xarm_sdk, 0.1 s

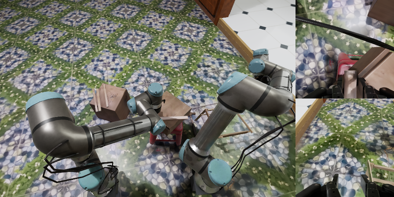R 444 -740 436, -54 -26 -80, -36 93 -7, 45. L 356 -15 382, 0 1 -100, 100 0 0, 33. Camera -127 20 1312, 57 0 -82, -3 -100 -2
right.set_servo_cartesian([444.0, -740.4, 435.8, -175.3, -36.8, -162.0])
right.set_gripper_position(441)
left.set_servo_cartesian([356.2, -15.3, 382.3, 180.0, -0.3, 90.1])
left.set_gripper_position(325)

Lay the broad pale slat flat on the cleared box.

right.set_servo_cartesian([444.0, -740.5, 436.0, -175.3, -36.8, -162.0])
right.set_gripper_position(437)
left.set_servo_cartesian([356.4, -14.2, 383.8, 180.0, -0.3, 90.2])
left.set_gripper_position(320)
